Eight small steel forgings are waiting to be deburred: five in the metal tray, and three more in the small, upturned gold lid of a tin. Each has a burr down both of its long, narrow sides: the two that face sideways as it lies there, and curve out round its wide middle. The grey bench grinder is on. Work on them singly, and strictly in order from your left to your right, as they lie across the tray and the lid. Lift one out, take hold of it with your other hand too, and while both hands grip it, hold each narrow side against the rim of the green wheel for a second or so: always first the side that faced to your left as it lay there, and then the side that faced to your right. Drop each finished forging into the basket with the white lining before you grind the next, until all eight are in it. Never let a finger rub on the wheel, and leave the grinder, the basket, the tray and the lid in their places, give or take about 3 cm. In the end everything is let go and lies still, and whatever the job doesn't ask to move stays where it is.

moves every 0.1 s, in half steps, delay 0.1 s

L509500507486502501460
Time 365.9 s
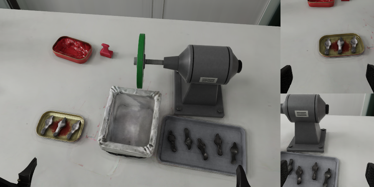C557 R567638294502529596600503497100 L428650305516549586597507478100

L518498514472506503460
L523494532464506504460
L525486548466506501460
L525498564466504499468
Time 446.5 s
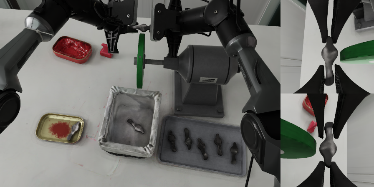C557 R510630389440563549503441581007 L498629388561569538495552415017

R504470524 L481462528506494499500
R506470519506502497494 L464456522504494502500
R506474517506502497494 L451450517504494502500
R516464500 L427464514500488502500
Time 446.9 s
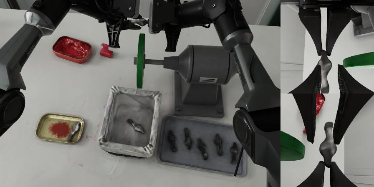C557 R509627392440563549503441581007 L500623387563569535492551414021

R527454485 L403476512498482500500
R520444460500504496494 L412496507492472501500
R510432443497508494494 L432514503486466499500
R503438447497508494494 L452514507488468499500
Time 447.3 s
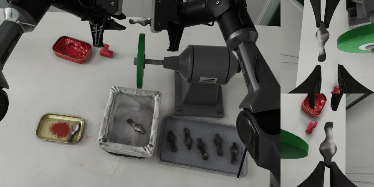C557 R511624388441565548504443582007 L489623385560573534497544410021

R490444445495510492494 L461516508490468499500
R481450436493512493494 L462516506490468501500
R479450428491514491494 L462516504490466501500
R487458451497512494494 L471506511496474500500
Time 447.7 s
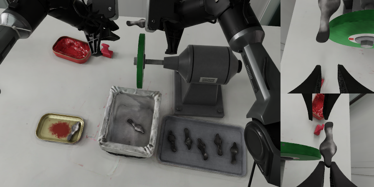C557 R509617378446570546506448585007 L485629381554577533510533406021

R491464449497514492494 L471508507498474500500
R492472439493518491494 L468512503496472500500
R493474428491520489494 L464518498492468503500
R488488423489522487494 L461522496492466503500
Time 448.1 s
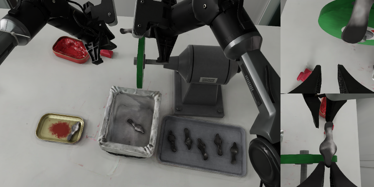C557 R505614367453576545511454588007 L482633377550581532521524405021

R488504423488522485494 L461522492492466503500
R491516429488522485494 L461522492492466503500
R496528438488520483494 L461522492494466503500
R496536444490518481494 L459522490494466503500
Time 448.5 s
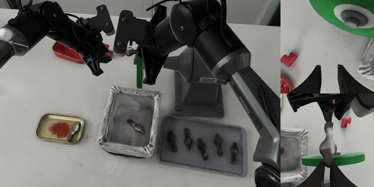C557 R502617353465584541517462591007 L478640371543585529535514407021

R498540446490518479494 L459522488494466503500
R503522468497512486494 L468508501500474502500
R503522470498512484494 L468510499500474504500
R504528465500512482494 L463514492500472504500
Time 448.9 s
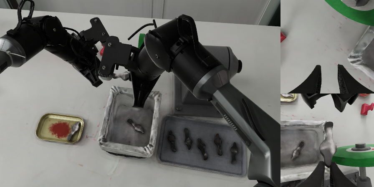C557 R500626343477591535520469593007 L474645364537589527548507413021

R506540457498514478494 L458522484498468504500
R505524469500510484494 L468512497502476502500
R507526473502510484494 L467512495502476504500
R509536471504510481494 L463514488500472504500
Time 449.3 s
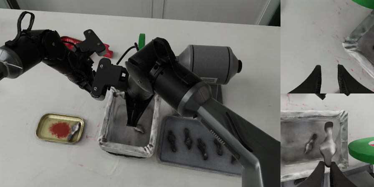C557 R499634335489594532522471593007 L470650358531591526559502419021

R510548465506512477494 L458522478498468504500
R506528479507506485494 L467512493502476504500
R502532498510504495494 L465514490504476504500
R499546510510502499494 L460518480502472504500
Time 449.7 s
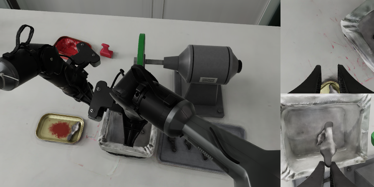C557 R501643328501595531523470592007 L466655350525594523569499428021

R499554514510500501494 L459522476502470504500
R497558514508498501494 L457524470500470504500
R495562515508498501494 L457524468502470504500
R494546517508498501494 L464516482504474504500
